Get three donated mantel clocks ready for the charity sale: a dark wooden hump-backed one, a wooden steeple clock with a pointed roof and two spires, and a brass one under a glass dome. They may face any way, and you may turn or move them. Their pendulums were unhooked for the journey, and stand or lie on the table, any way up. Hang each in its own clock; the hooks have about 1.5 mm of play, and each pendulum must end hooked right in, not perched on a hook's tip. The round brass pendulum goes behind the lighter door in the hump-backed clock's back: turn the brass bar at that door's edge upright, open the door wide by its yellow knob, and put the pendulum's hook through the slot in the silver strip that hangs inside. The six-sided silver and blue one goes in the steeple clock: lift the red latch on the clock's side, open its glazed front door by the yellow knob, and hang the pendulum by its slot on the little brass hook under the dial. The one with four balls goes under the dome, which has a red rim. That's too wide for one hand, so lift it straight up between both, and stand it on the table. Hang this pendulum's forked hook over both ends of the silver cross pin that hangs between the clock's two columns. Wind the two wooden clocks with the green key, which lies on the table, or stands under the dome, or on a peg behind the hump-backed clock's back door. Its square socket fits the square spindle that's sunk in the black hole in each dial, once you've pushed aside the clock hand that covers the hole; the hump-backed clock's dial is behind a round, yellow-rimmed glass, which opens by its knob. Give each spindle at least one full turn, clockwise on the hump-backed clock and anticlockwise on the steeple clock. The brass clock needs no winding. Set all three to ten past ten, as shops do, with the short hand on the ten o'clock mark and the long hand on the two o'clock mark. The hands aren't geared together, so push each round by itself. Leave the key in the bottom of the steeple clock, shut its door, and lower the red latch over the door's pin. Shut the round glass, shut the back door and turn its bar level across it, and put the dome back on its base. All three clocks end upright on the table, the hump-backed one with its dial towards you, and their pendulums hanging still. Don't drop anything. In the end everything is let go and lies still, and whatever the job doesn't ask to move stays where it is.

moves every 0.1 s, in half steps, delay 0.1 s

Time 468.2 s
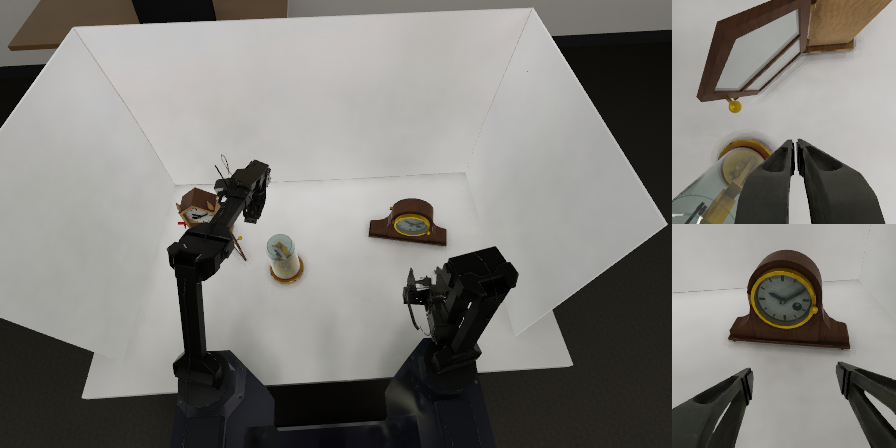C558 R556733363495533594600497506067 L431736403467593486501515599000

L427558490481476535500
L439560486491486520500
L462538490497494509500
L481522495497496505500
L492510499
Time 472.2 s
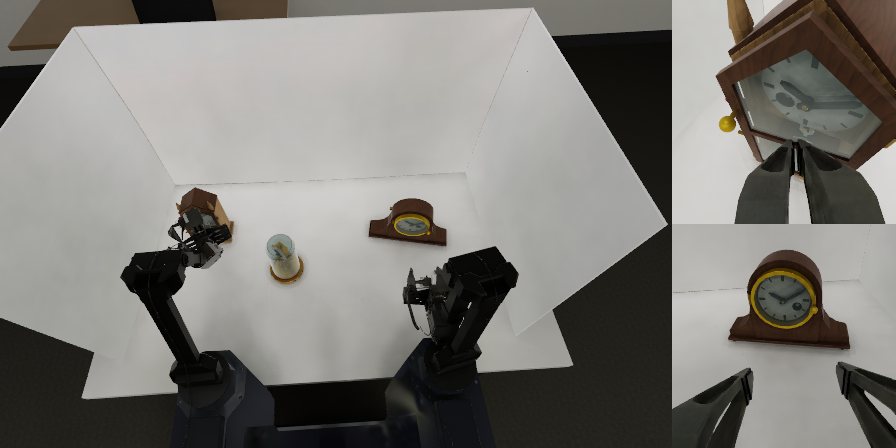C558 R556733363495533594600497506067 L389747403459550576589505545000

L505510491
L502512489
L503508493
L503508493
L504506497
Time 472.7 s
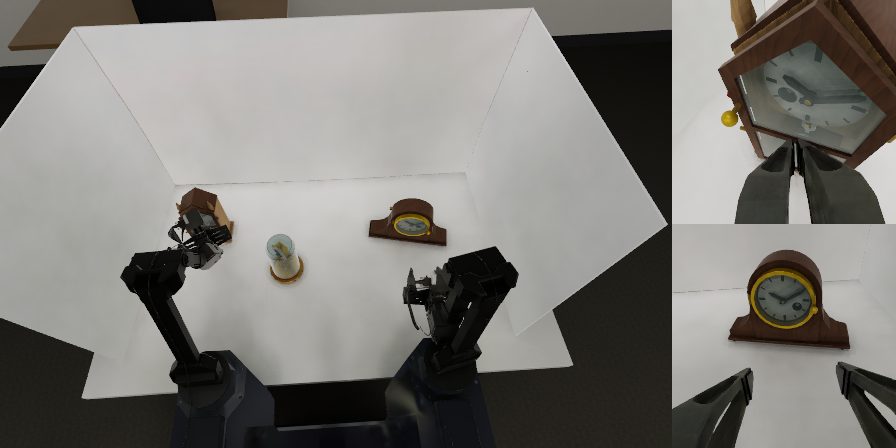C558 R556733363495533594600497506067 L389748402459550576589505545000

L502504498
hold
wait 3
L501502506502508498500
L504504510504514497500
L498506512504516497500
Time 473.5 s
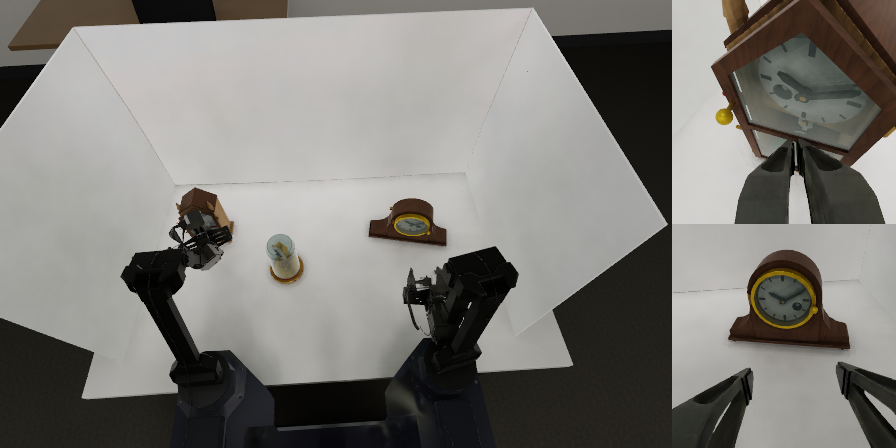C558 R556733363495533594600497506067 L390748402462550577591505542000

L491508509504516497500
L491504508502510498500
L490502504
L492500501
L492498501
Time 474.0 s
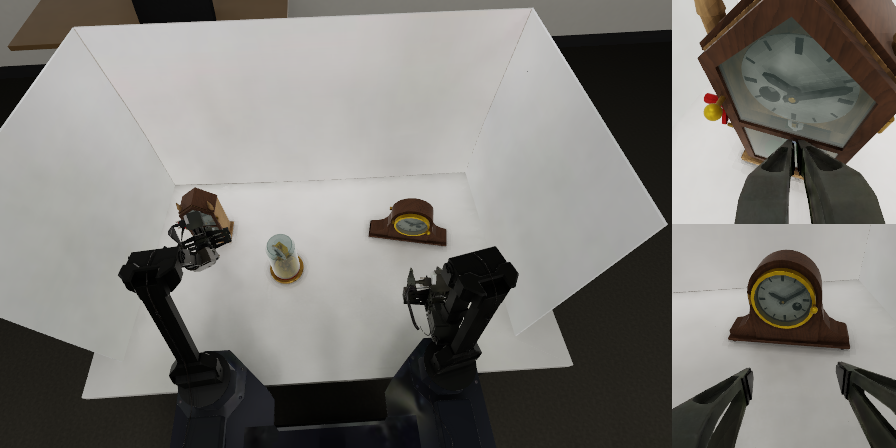C558 R556733363495533594600497506067 L391749403470550581594503533000

L493492493
L495488485
L503476469
L507464458
L507470470
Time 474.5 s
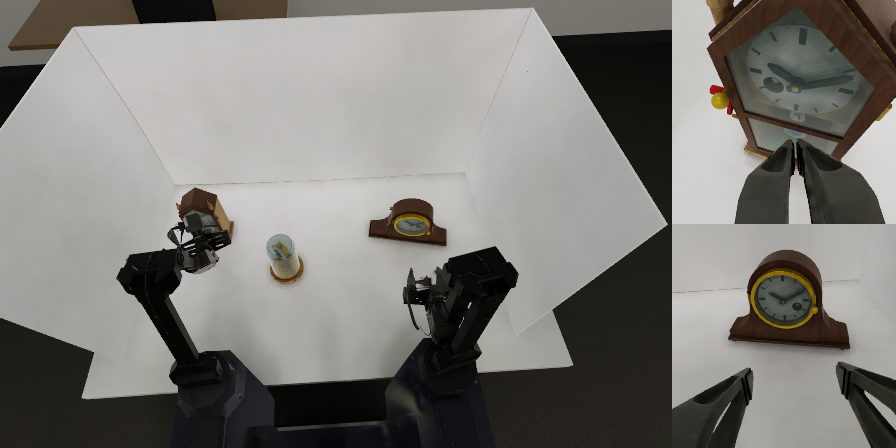C558 R556733363495533594600497506067 L391748400470551581594503534000

L506480487
L504488497
L504490501
L504492501
L504490501
L502492502
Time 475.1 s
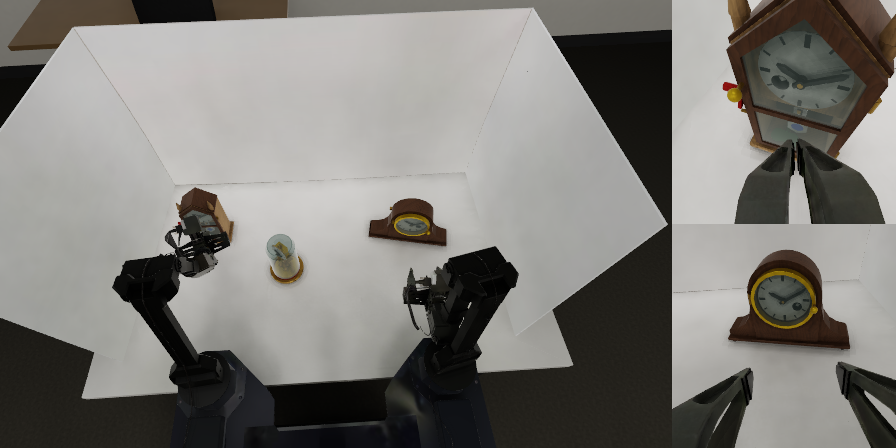C558 R556733363495533594600497506067 L391746397469550581594502535000

L502494502
hold
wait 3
L492474475494490499500
L486450450488480498500
L495446430481484493514
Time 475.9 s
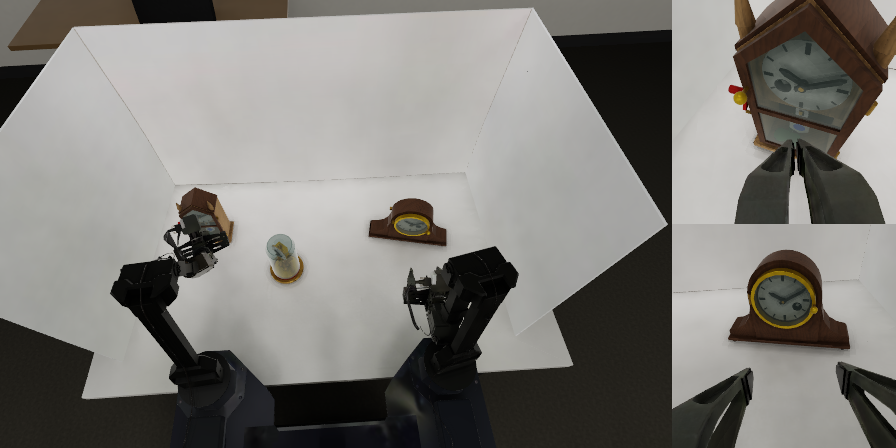C558 R556733363495533594600497506067 L391743395466552579593505537000

L507458420478490487505
L519478418475504486500
L528490423477512483500
L530498434482524487507
L528498447488528490508
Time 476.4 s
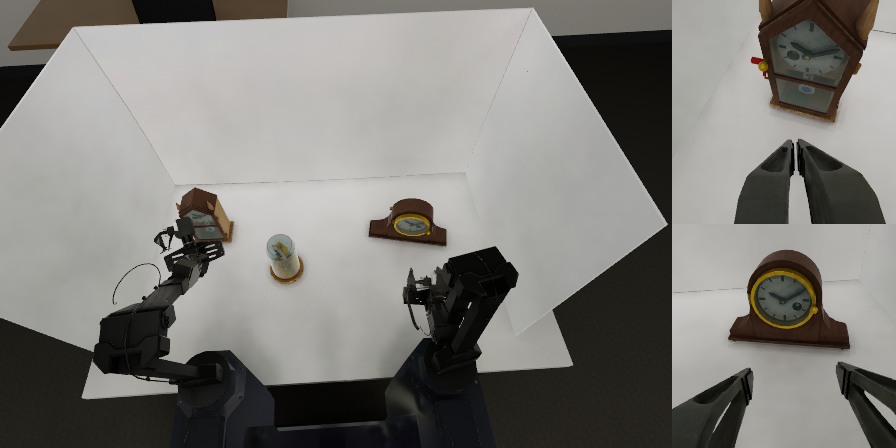C558 R556733363495533594600497506067 L394734378471566569595509531001

L526500459493536497508
L523498468497542505500
L515498477504546512505
L506496487511544516500
L496492499520542521506
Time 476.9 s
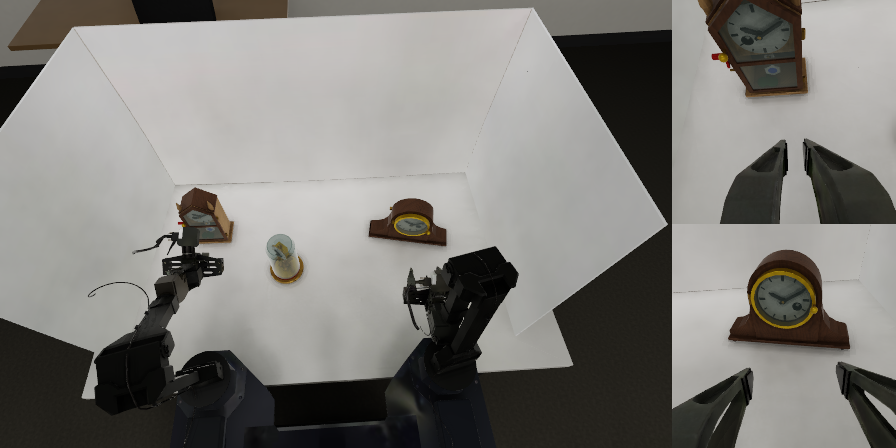C558 R556733363495533594600497506067 L399733370491568573599516496012

L489486506522538523500
L478486512525534530506
L472490515524534537500
L461492521527532542505
L454496526528530546500
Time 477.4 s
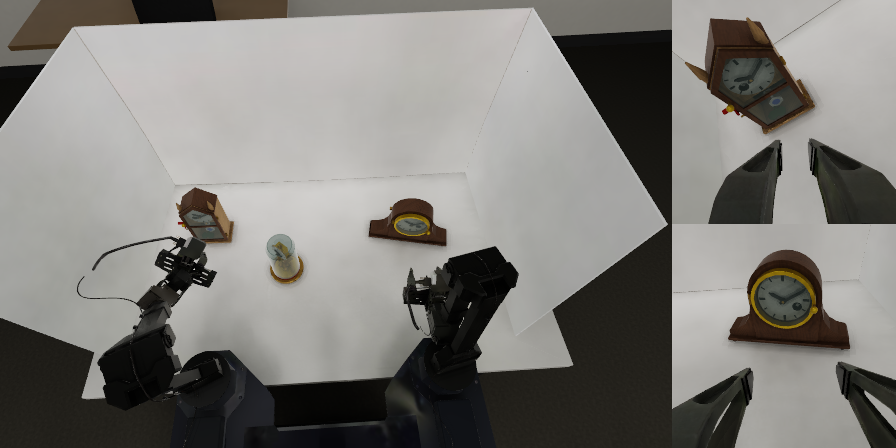C558 R556733363495533594600497506067 L395729372501553585582548469020

L444498531528524548505
L437498537530522550500
L426500544533518553500
L421506549533516553500
L418520556535514553500
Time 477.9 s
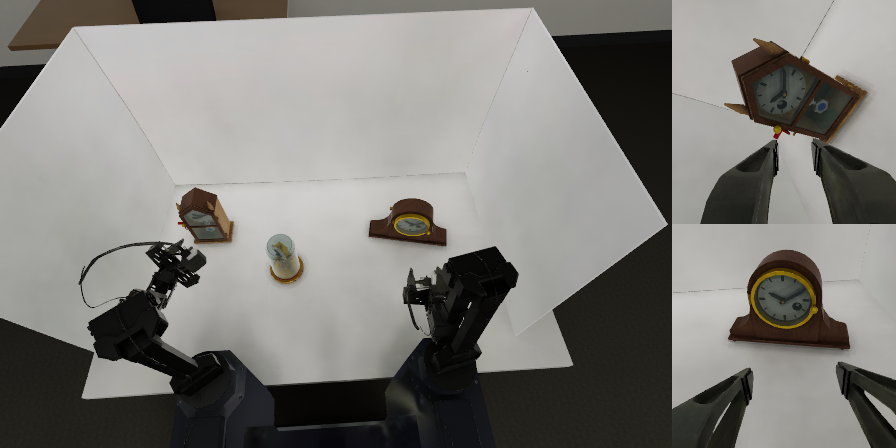C558 R556733363495533594600497506067 L383728380502535594543584467026

L419532560535514551500
L429550562535512543500
L439562561536510535500
L458570555535510527500
L471578547531508519500
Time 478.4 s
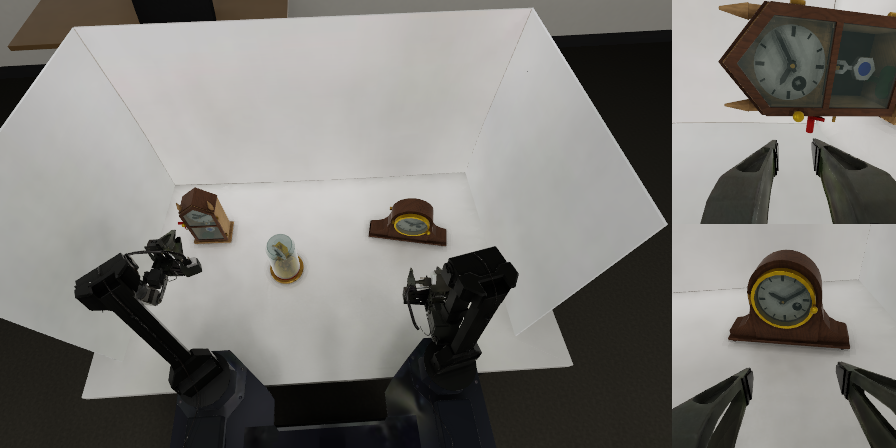C558 R556733363495533594600497506067 L369736394506512599503599488026

L482552527520504509500
L490526512510502500500
L494506503
L496504501
hold
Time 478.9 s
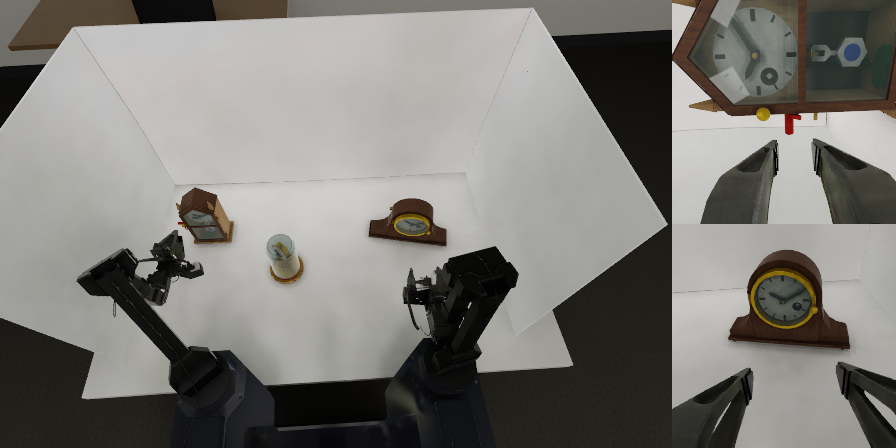C558 R556733363495533594600497506067 L366743399509502600495600498026

hold
hold
hold
hold
hold
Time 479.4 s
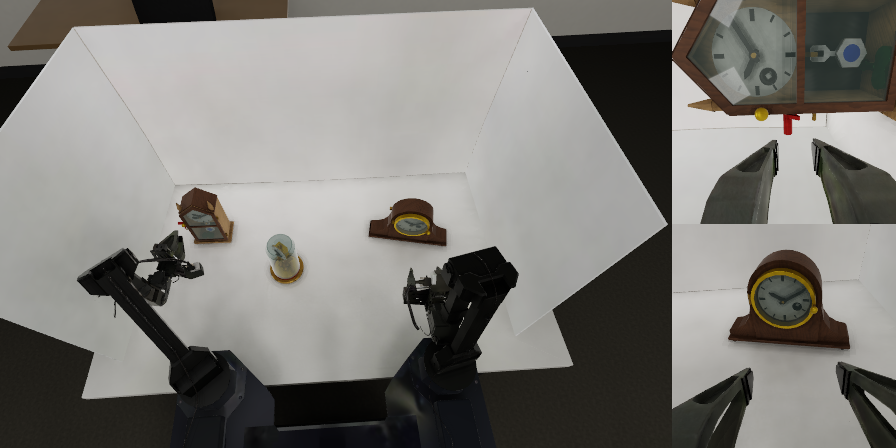C558 R556733363495533594600497506067 L366744399509501600496600499026

hold
L499498516500498498500
L497496531
L499494533500496500500
L505498532
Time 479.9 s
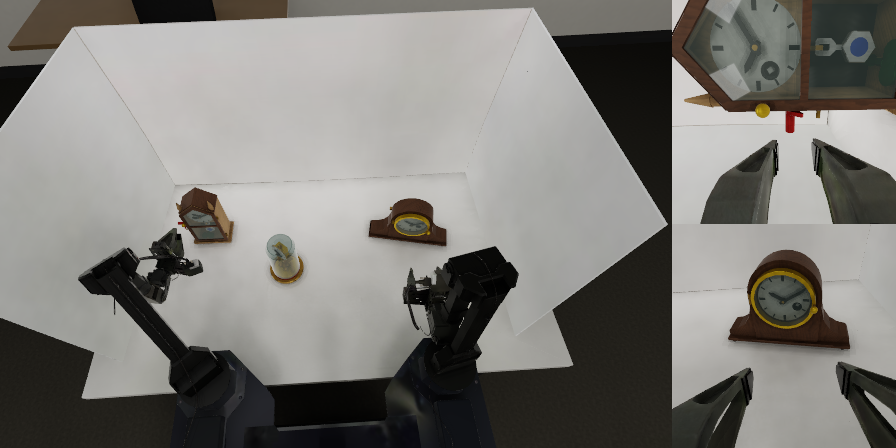C558 R556733363495533594600497506067 L365743401508501600497600499026

L501496528
L498496527
L500498522
L503500516
L505500515
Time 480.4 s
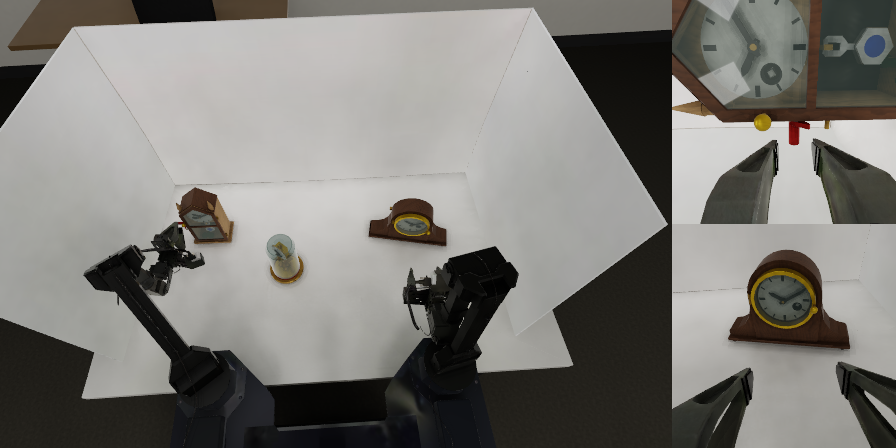C558 R556733363495533594600497506067 L365743406507501600497600499026

L503498516
L503500520
L503500516
L504498512
L503498506
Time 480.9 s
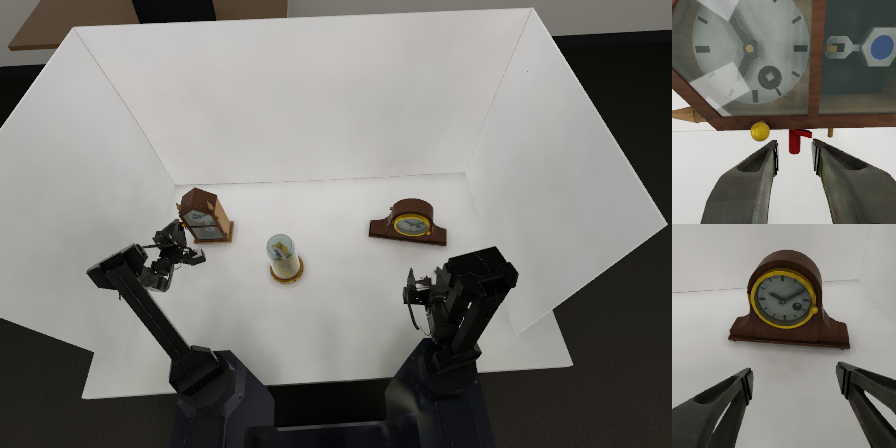C558 R556733363495533594600497506067 L365743409507501600497600499026

L501498504
L503496504
L503498504
L503498504
L500496502
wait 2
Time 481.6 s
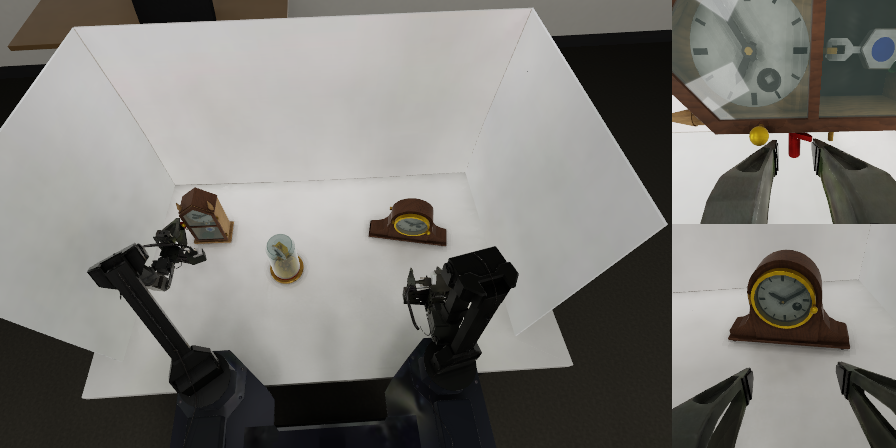C558 R556733363495533594600497506067 L366743410507501600497600499026

L500496502
hold
L500498500500498500482
L500498500500498500482
L502498500500500500491
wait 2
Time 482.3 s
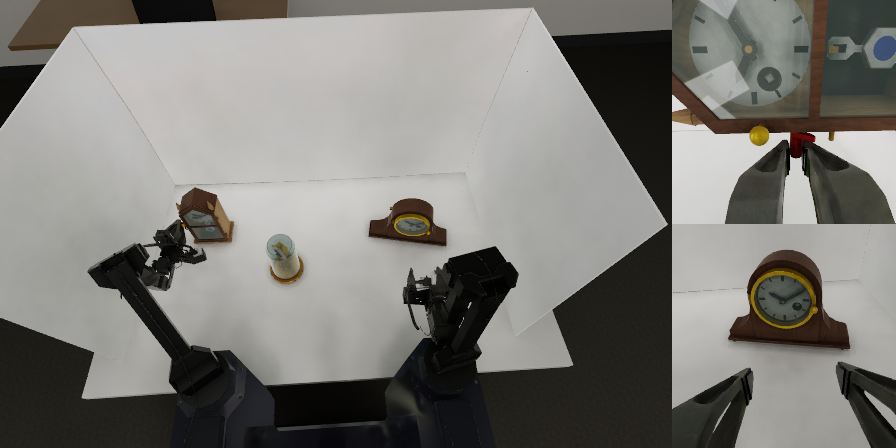C558 R556733363495533594600497506067 L365743410506501600497600499007

hold
L501506494
L502514488
L500522488
L500532488
L500542488
L496542490
L497534492
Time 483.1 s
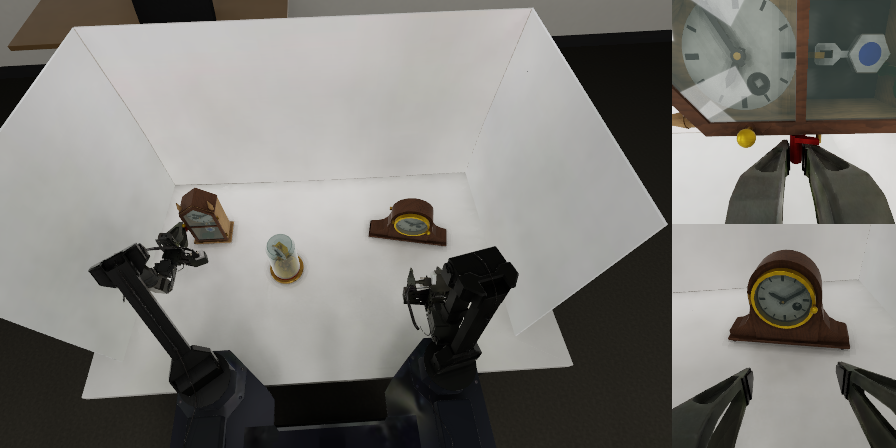C558 R556733363495533594600497506067 L367746409507500600497600500007

L493520495
L493518497
L491518495
L493512495
L493504495
L493502497498498500516
L493502497498498500516
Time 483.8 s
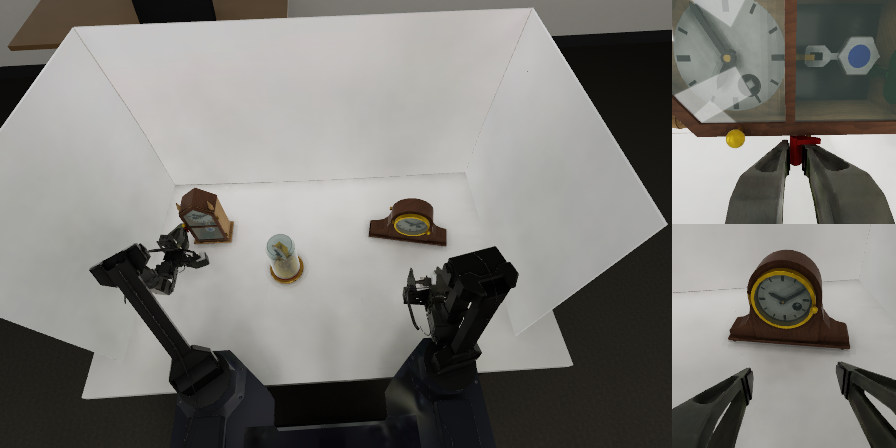C558 R556733363495533594600497506067 L367747409507500600497600500010

L493502495498498500509
L493500495
L493500495
L493498497
L493496483
L494496473
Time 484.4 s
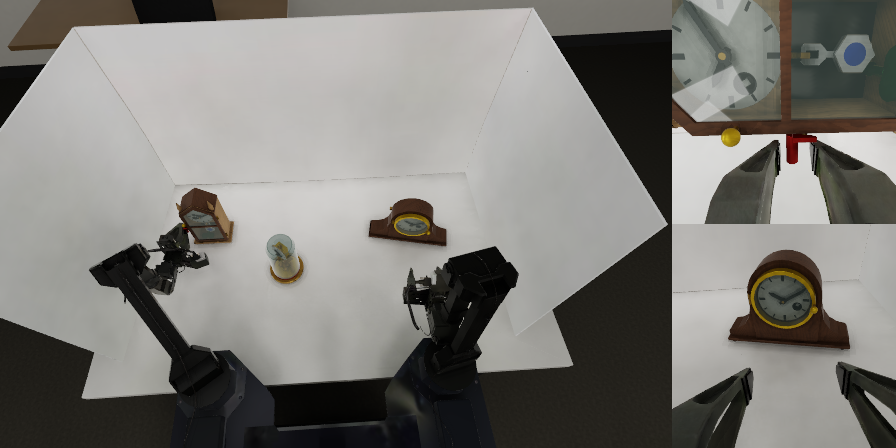C558 R556733363495533594600497506067 L366748408507501600497600499022

L493492469
L496492478
L499492484
L502492486
L499494482
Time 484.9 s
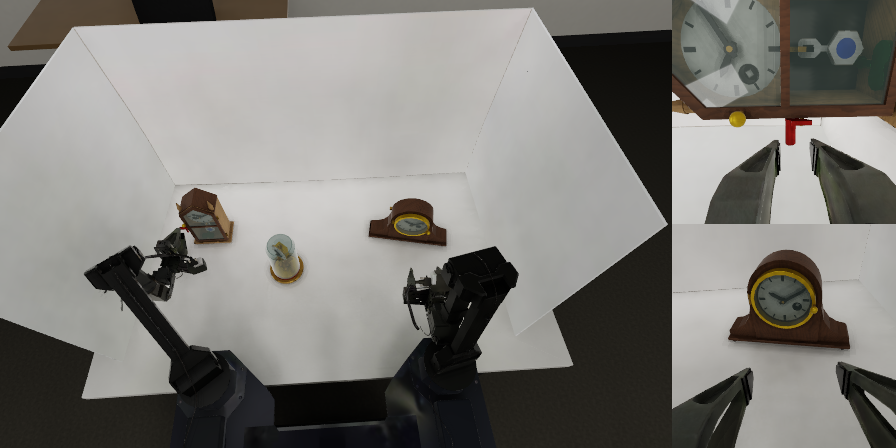C558 R556733363495533594600497506067 L366748403506502600497600498022

L499494482
L499494482
L501494484
L500494490
L501496494
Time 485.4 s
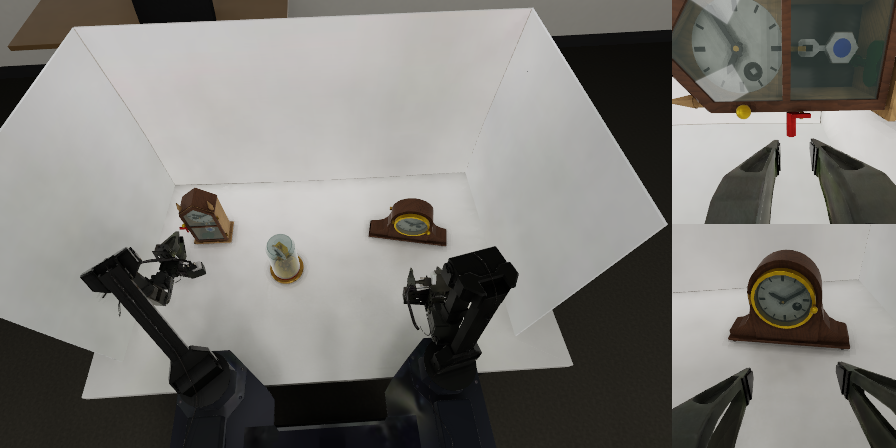C558 R556733363495533594600497506067 L365747400506502600497600498022

L502496498
L502496498
L500496500
L500496498
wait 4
L501500480500500500522
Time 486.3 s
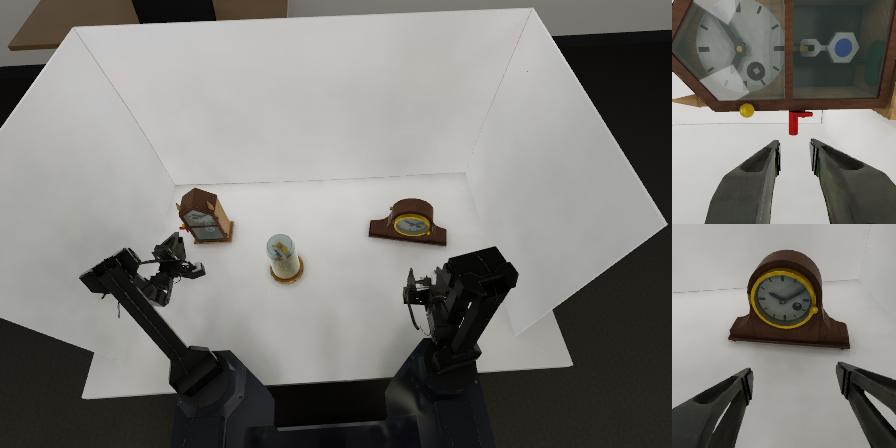C558 R556733363495533594600497506067 L365747399507501600497600499022

L498500464500500500522
L495500458500500500513
L496500472
L498500478500500500522
L503500481500500500522
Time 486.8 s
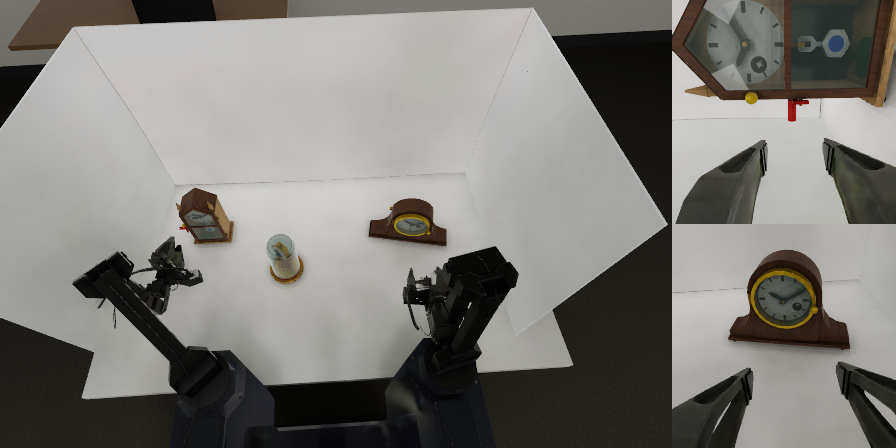C558 R556733363495533594600497506067 L365747393506501600496600499049

L503500479500500500512
L501500480
L499502482
L501502482
L499502484
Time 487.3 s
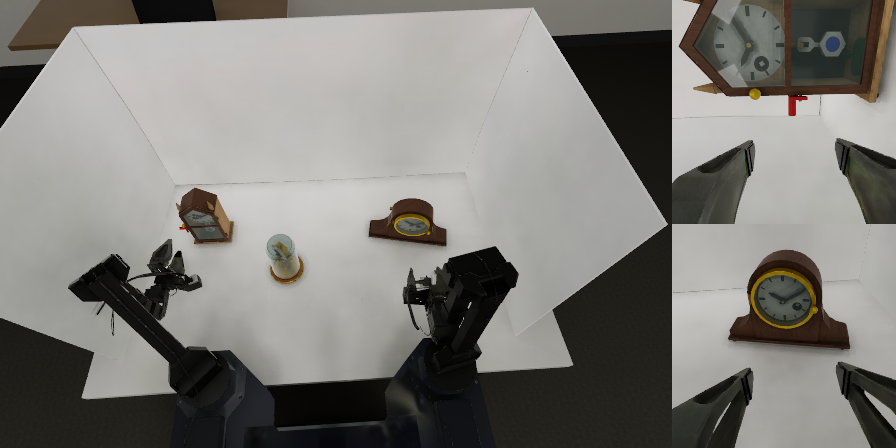C558 R556733363495533594600497506067 L365746389506501600496600499065

L502502488
L501502492
L501502496
hold
hold
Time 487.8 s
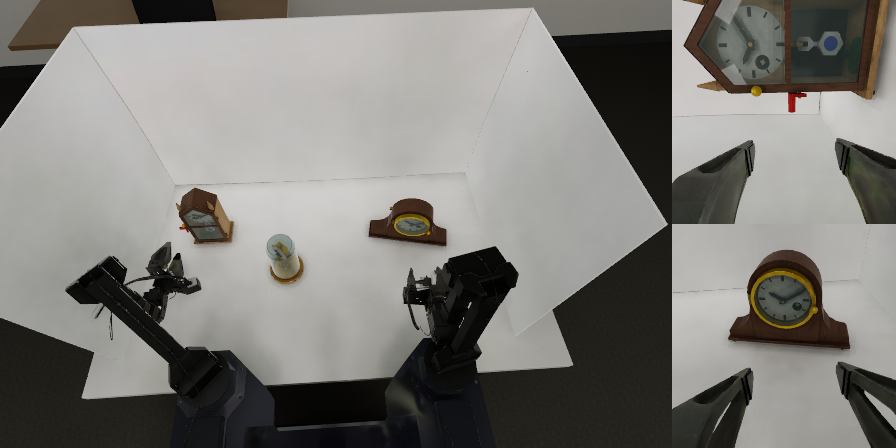C558 R556733363495533594600497506067 L365746387506501600496600499065

hold
R498492512
R498484525
R499474541
R498468549
R496464551
R496462553
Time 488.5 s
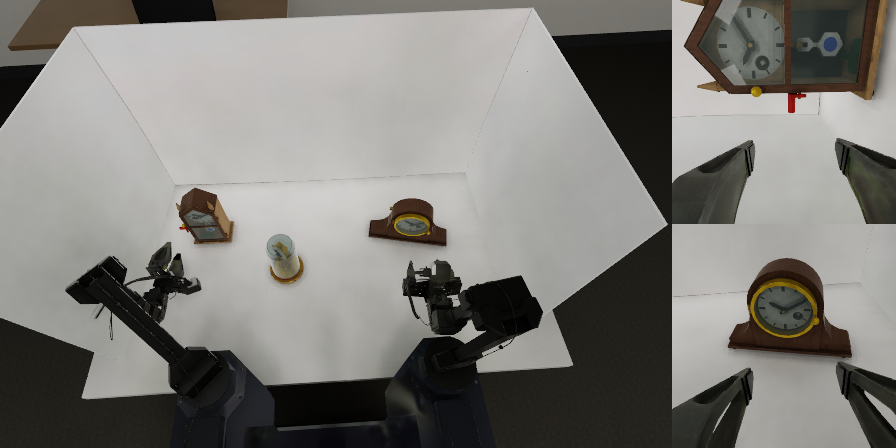C558 R555730369495534594600498506067 L365746387506501600496600499065

R498472539
R500482522
R498490512
R498490511
R498490511
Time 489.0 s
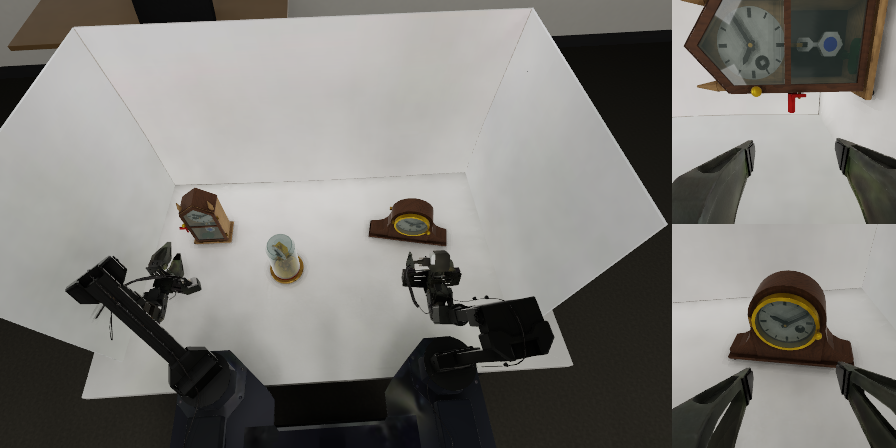C558 R555727373495535594600498506067 L365746387506501600496600499065

R500490512
R500492510
R499494504
hold
hold
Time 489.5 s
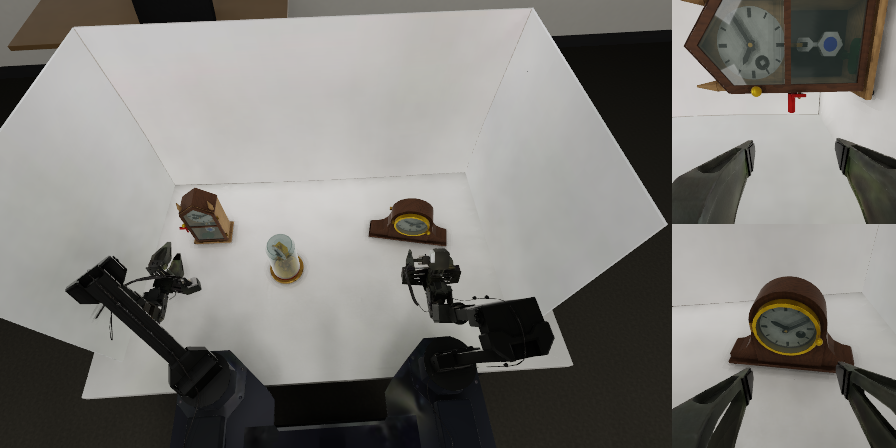C558 R555726374495533594600497506067 L365746387506501600496600499065

hold
hold
hold
hold
hold
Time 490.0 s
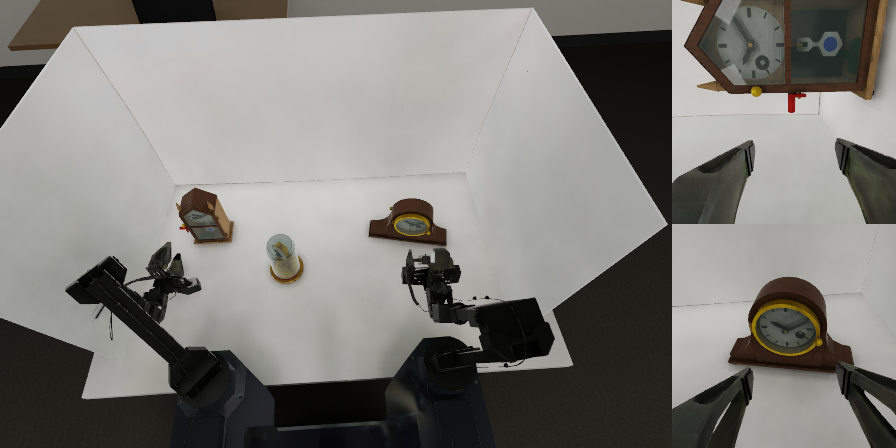C558 R555726374495533594600497506067 L365746387506501600496600499065

hold
hold
hold
hold
hold
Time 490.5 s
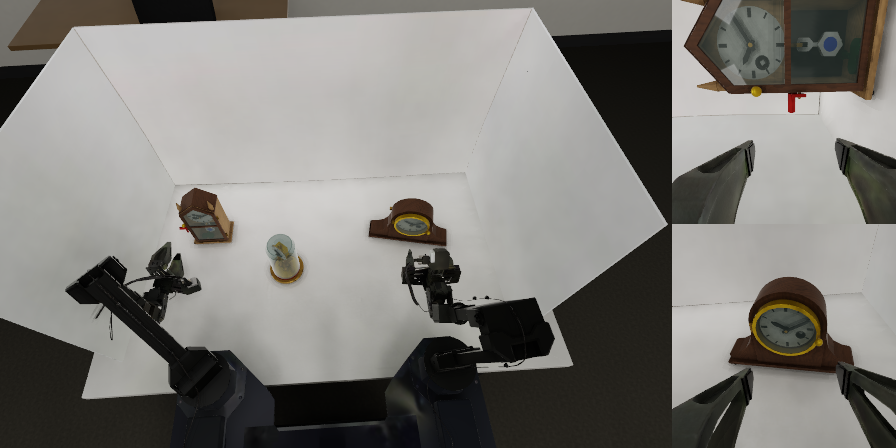C558 R555726374495533594600497506067 L365746387506501600496600499065

hold
hold
hold
hold
hold
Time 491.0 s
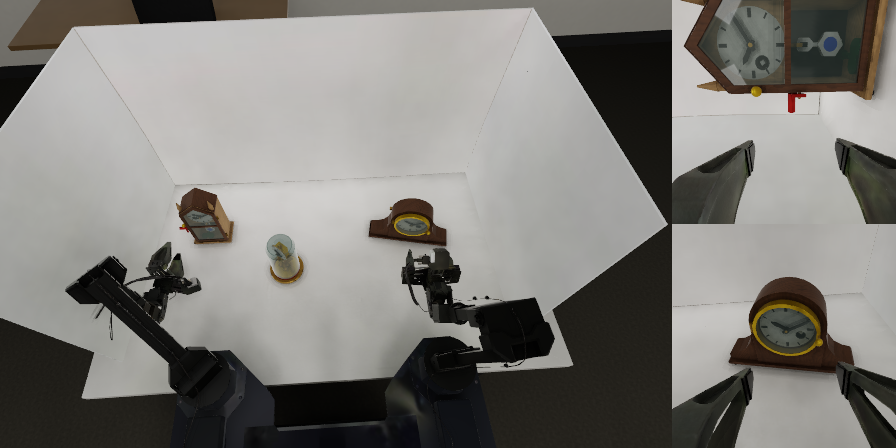C558 R555726374495533594600497506067 L365746387506501600496600499065

done
